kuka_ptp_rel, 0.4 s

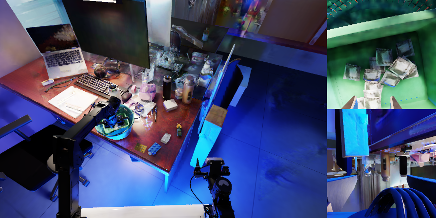R joints -3 3 0 -11 -3 1, 238 -301 88, 96 1 -27, 0 100 4, 88. L joints -15 126 111 -60 -9 -27, 478 196 65, 27 8 -96, 23 -97 -2, 30. Camera -58 -69 839, 65 -3 -76, -3 -100 1

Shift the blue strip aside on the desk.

R: GRIP(87.8)
L: PTP_REL {A1 0.00, A2 -0.12, A3 -0.05, A4 -0.13, A5 0.00, A6 -0.01}
L: GRIP(30.8)
